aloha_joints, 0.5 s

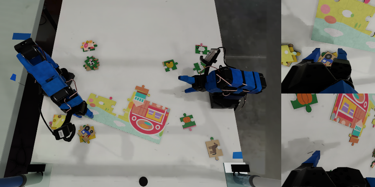R joints 2 -101 88 68 5, -4 -168 58, -2 58 -82, -7 81 58, 114. L joints 35 -17 46 52 51, -127 185 42, -13 -12 -99, 1 -99 11, 33. Camera -262 -18 636, 37 2 -93, 8 -100 1
[0.612, -0.300, 0.799, 0.902, 0.892, 0.29, 0.043, -1.764, 1.528, 1.192, 0.091, 1.00]

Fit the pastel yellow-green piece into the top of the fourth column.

[1.172, 0.015, 0.453, 1.089, 1.472, 0.29, 0.043, -1.764, 1.528, 1.192, 0.091, 1.00]
